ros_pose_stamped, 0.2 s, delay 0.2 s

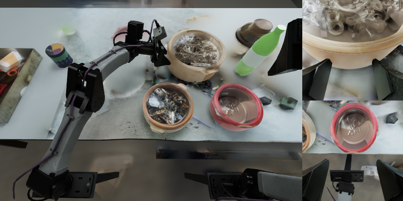R 279 -352 298, 45 2 -89, -1 -100 -2, 87. L 555 -76 68, 11 -96 -25, -99 -13 5, 72. Camera 55 0 564, 45 1 -89, 1 -100 0
right_pose: {position: {x: 0.2789, y: -0.3519, z: 0.2984}, orientation: {x: -0.973, y: 0.005, z: -0.232, w: 0.009}}
right_gripper: {position: 0.0870}
left_pose: {position: {x: 0.5553, y: -0.0755, z: 0.0676}, orientation: {x: 0.602, y: -0.510, z: 0.447, w: 0.422}}
left_gripper: {position: 0.0718}

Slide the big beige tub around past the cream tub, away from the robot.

right_pose: {position: {x: 0.2788, y: -0.3518, z: 0.2985}, orientation: {x: -0.973, y: 0.005, z: -0.232, w: 0.009}}
left_pose: {position: {x: 0.5394, y: -0.1138, z: 0.0646}, orientation: {x: 0.592, y: -0.518, z: 0.447, w: 0.426}}
left_gripper: {position: 0.0722}
